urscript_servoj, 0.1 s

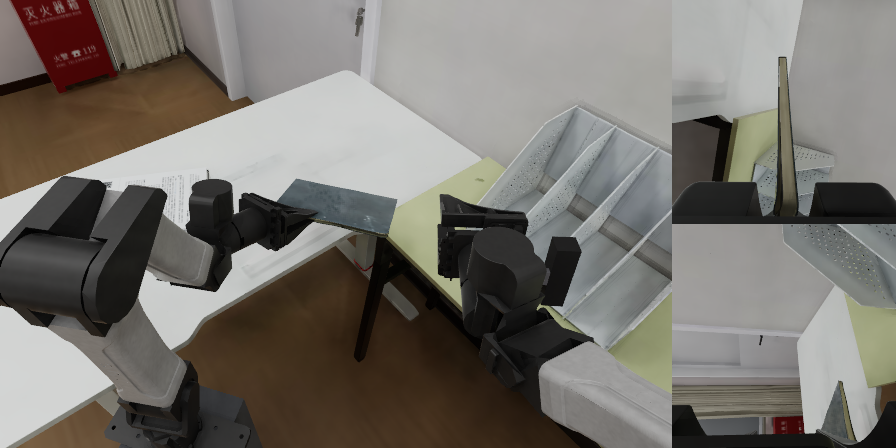R joints 40 66 32 22 33 89, 329 -47 264, 98 11 -17, -15 -16 -98, 50. L joints 7 89 23 47 31 -88, 366 167 154, 86 -42 -29, 31 0 95, 7. Camera -119 -4 716, 64 17 -75, 27 -96 2
servoj([0.6991, 1.1480, 0.5619, 0.3825, 0.5784, 1.5480]) # right
rq_move(82) # right
servoj([0.1149, 1.5496, 0.3952, 0.8163, 0.5405, -1.5287]) # left
rq_move(230) # left

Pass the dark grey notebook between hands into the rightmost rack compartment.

servoj([0.7869, 1.2487, 0.5017, 0.5524, 0.7043, 1.6955]) # right
servoj([0.0048, 1.5521, 0.4529, 0.8893, 0.5120, -1.5533]) # left
rq_move(255) # left
